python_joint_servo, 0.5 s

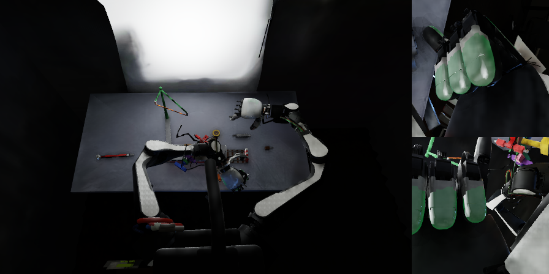R joints -32 -63 100 -72 71 -4, 481 -180 170, -32 38 -87, -31 -91 -28, 84, tips 25 124 70, 31 15 81, 15 70 -3, 30 67 -19, 44 66 -31. L joints 27 -112 88 120 -67 35, 244 -170 15, 20 -46 -87, -92 -40 0, 37, tips 7 -106 86, 6 -44 90, 16 -80 19, 36 -79 13, 54 -79 7. Camera -132 25 1203, 46 -3 -89, -1 -100 2
right.servo_j([-0.561, -1.108, 1.748, -1.262, 1.239, -0.064])
right.gripper.move(0.084)
right.move_thumb(0.025, 0.124, 0.070)
right.move_index(0.031, 0.015, 0.081)
right.move_middle(0.015, 0.070, -0.003)
right.move_ring(0.030, 0.067, -0.019)
right.move_little(0.044, 0.066, -0.031)
left.servo_j([0.471, -1.954, 1.528, 2.089, -1.165, 0.609])
left.gripper.move(0.037)
left.move_thumb(0.007, -0.106, 0.086)
left.move_index(0.006, -0.044, 0.090)
left.move_middle(0.016, -0.080, 0.019)
left.move_ring(0.036, -0.079, 0.013)
left.move_little(0.054, -0.079, 0.007)

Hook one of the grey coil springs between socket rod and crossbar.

right.gripper.move(0.089)
left.servo_j([0.474, -1.961, 1.542, 2.081, -1.171, 0.617])
left.gripper.move(0.022)
left.move_thumb(0.007, -0.104, 0.086)
left.move_index(0.006, -0.045, 0.089)
